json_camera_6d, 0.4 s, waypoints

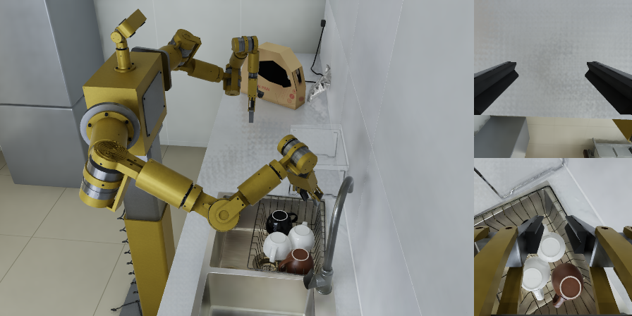R 263 148 1509, 32 49 81, 80 32 -51, 32. L 72 -195 2065, 0 81 59, -9 59 -80, 91. Camera 1093, 0 -83 -56
{"right": {"position": [0.263, 0.148, 1.509], "rotation": [0.506, -0.811, 0.294, 0.802, 0.316, -0.507], "gripper": 0.032}, "left": {"position": [0.072, -0.195, 2.065], "rotation": [0.996, 0.059, -0.073, -0.093, 0.587, -0.804], "gripper": 0.091}}

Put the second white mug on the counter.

{"right": {"position": [0.257, 0.195, 1.584], "rotation": [0.284, -0.847, 0.449, 0.947, 0.175, -0.269], "gripper": 0.033}, "left": {"position": [0.072, -0.195, 2.065], "rotation": [0.996, 0.058, -0.073, -0.093, 0.586, -0.805], "gripper": 0.091}}
